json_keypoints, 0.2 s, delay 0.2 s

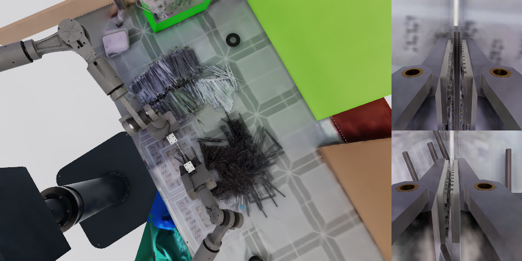R 425 -93 25, 1 59 -81, 100 -2 0, 1. L 426 15 19, 0 -15 -99, -100 0 -1, 5. Camera 466 -110 1049, 5 9 -99, 84 -54 -1
{"right": {"points": [423.6, -163.3, 122.7, 414.0, -92.8, 25.4, 435.5, -93.2, 25.4]}, "left": {"points": [425.3, 32.9, 137.2, 413.1, 14.9, 18.5, 438.5, 14.8, 18.6]}}

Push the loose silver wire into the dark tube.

{"right": {"points": [422.7, -160.3, 122.3, 413.8, -89.7, 25.2, 433.8, -90.1, 25.1]}, "left": {"points": [425.3, 33.0, 137.3, 415.7, 15.0, 18.6, 435.7, 14.9, 18.7]}}
